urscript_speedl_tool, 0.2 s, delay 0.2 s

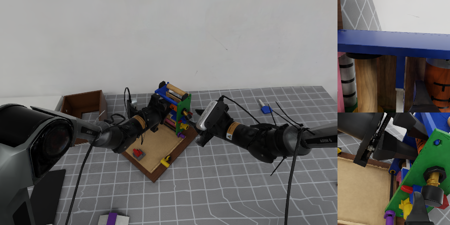R 68 459 378, -65 36 66, 61 -27 75, 40. L -15 465 444, 64 19 74, 12 -98 14, 28. Camera 597, -2 75 66, 100 3 0

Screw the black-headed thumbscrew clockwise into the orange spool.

speedl(in_tool([0.002, 0.000, 0.001, -0.01, 0.02, -0.08]), a=5) # right
rq_move(150) # right
speedl(in_tool([0.000, 0.000, 0.000, 0.00, 0.00, 0.00]), a=5) # left
rq_move(255) # left
